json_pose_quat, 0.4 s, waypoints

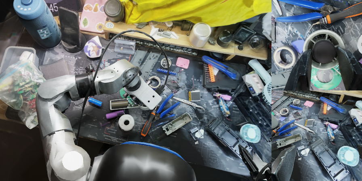R 160 -276 203, 74 35 -57, 39 -92 -6, 82. L 242 33 67, -13 -37 -92, -86 50 -8, 31. Camera 86 26 737, 26 6 -96, 23 -97 0
{"right": {"position": [0.160, -0.276, 0.203], "rotation": [0.119, -0.872, -0.161, -0.447], "gripper": 0.082}, "left": {"position": [0.242, 0.033, 0.067], "rotation": [0.152, 0.481, -0.853, 0.132], "gripper": 0.031}}

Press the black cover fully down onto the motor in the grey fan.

{"left": {"position": [0.242, 0.036, 0.070], "rotation": [0.146, 0.486, -0.851, 0.132], "gripper": 0.000}}
